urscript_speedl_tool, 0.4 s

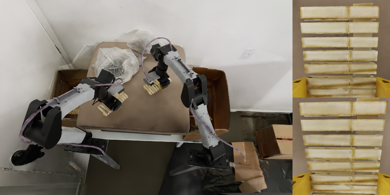R 81 835 534, -13 98 -12, -62 1 78, 72. L -167 826 406, 20 96 20, 73 -1 -68, 72. Camera 1281, 2 89 46, 100 -2 0

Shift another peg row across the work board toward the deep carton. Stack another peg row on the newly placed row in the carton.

speedl(in_tool([0.120, 0.006, 0.024, -0.12, 0.00, 0.85]), a=5) # right
rq_move(78) # right
speedl(in_tool([-0.016, -0.179, -0.050, 0.31, 0.02, -1.02]), a=5) # left
rq_move(74) # left
